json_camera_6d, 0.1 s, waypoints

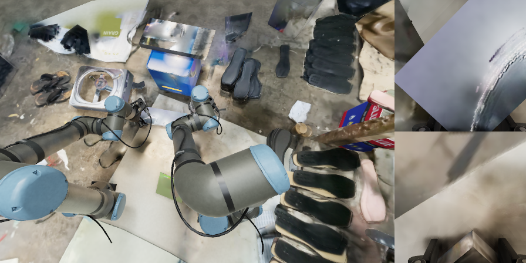R -3 -73 1018, -2 29 96, 57 79 -22, 69. L -325 -66 1032, 13 17 98, 57 79 -22, 65. Camera 980, -5 -23 -97
{"right": {"position": [-0.003, -0.073, 1.018], "rotation": [0.819, -0.543, 0.182, 0.573, 0.789, -0.222], "gripper": 0.069}, "left": {"position": [-0.325, -0.066, 1.032], "rotation": [0.812, -0.584, -0.006, 0.569, 0.794, -0.216], "gripper": 0.065}}

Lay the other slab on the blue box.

{"right": {"position": [-0.005, -0.076, 1.005], "rotation": [0.825, -0.537, 0.179, 0.565, 0.796, -0.216], "gripper": 0.043}, "left": {"position": [-0.324, -0.069, 1.021], "rotation": [0.805, -0.593, -0.017, 0.576, 0.789, -0.215], "gripper": 0.042}}
